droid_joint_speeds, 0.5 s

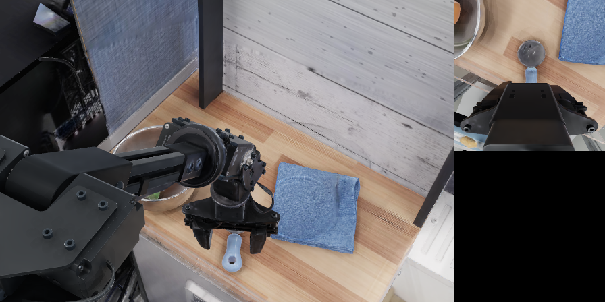R joints 9 5 38 4 43 -25, 256 28 48, -1 -1 -100, 49 -87 0, 45. Camera 2 -150 625, 48 35 -80, 59 -81 0

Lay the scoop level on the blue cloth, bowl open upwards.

[0.00, 0.04, 0.03, 0.01, -0.07, -0.01, 0.15]
